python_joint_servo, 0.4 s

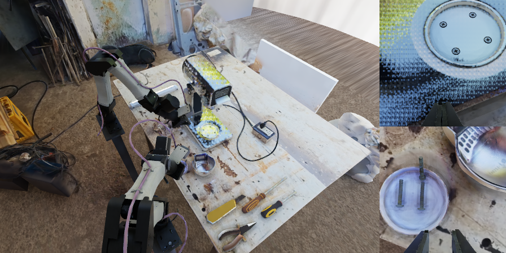R joints 53 56 24 -33 18 23, 169 -175 69, 49 13 -86, 40 -91 10, 16. L joints -46 103 48 10 -17 -15, 340 29 73, 69 -29 -66, -40 -92 -2, 0. Camera -10 -547 841, 34 55 -76, 85 -53 0
right.servo_j([0.921, 0.973, 0.412, -0.575, 0.321, 0.408])
right.gripper.move(0.016)
left.servo_j([-0.804, 1.789, 0.845, 0.178, -0.297, -0.257])
left.gripper.move(0.000)

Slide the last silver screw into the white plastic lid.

right.servo_j([0.949, 1.144, 0.349, -0.200, 0.387, 0.513])
right.gripper.move(0.015)
